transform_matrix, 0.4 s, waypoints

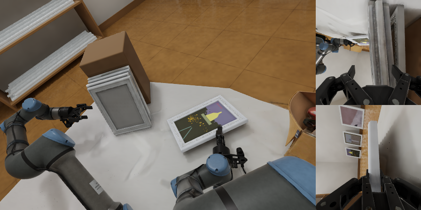R 622 -147 65, 98 8 -17, -16 -11 -98, 25. L 610 585 216, 25 -93 -27, 92 31 -23, 87. Camera 152 -202 881, 56 39 -73, 24 -92 -31
right matrix: 0.096 -0.161 0.982 0.622 -0.991 -0.106 0.079 -0.147 0.092 -0.981 -0.170 0.065; gripper: 0.025
left matrix: -0.297 0.923 0.245 0.610 0.188 0.308 -0.933 0.585 -0.936 -0.231 -0.265 0.216; gripper: 0.087

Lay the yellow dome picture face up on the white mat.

right matrix: 0.100 -0.162 0.982 0.621 -0.991 -0.104 0.083 -0.147 0.089 -0.981 -0.171 0.064; gripper: 0.004
left matrix: -0.295 0.925 0.238 0.611 0.192 0.301 -0.934 0.584 -0.936 -0.230 -0.266 0.216
